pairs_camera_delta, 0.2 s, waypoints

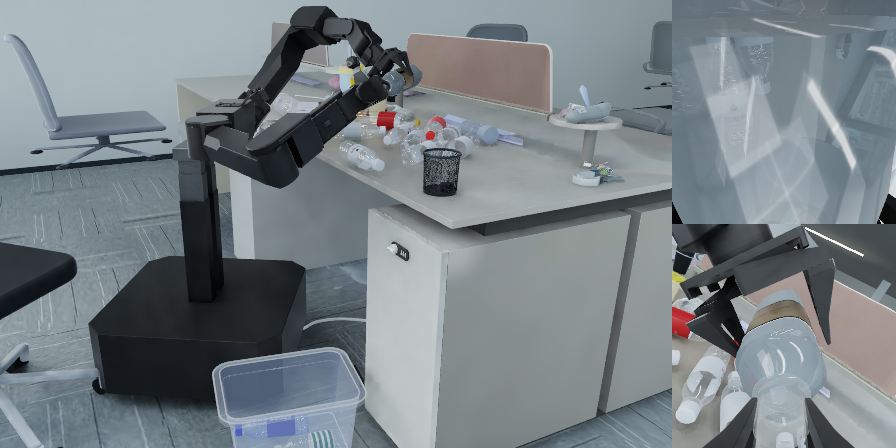R 132 -382 1716, 53 -36 76, 73 -26 -63, 26. L 191 -412 1792, 63 75 -19, 50 -59 -64, 79. Camera 1189, 0 -94 -34

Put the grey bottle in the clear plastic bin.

R: position x=-22 y=+15 z=-33 rotation rx=+0.1 ry=+0.1 rz=-0.1 grip=-10 | L: position x=-11 y=-13 z=+1 rotation rx=-0.1 ry=+0.0 rz=-0.1 grip=+1
